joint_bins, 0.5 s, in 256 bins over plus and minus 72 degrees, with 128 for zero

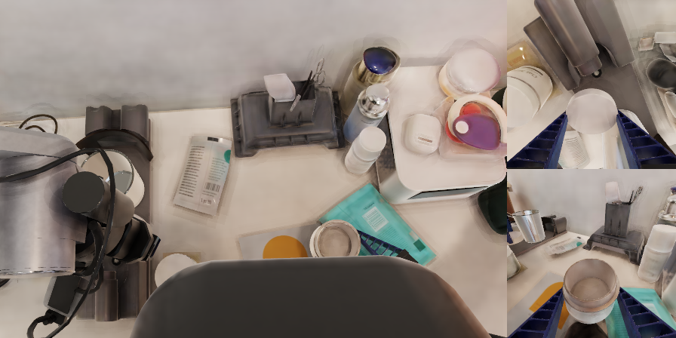R joints 121 -155 -31 -143 88 90 25, 206 -126 68, 78 58 -21, 60 -80 0, 65. L joints 52 146 56 -143 91 50 -152, 235 176 57, 0 0 -100, 43 90 0, 62. Camera 134 -5 741, 27 -1 -96, -3 -100 0

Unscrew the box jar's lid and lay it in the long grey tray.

129 133 135 131 134 133 135 123 140 126 128 131 118 128 125 118
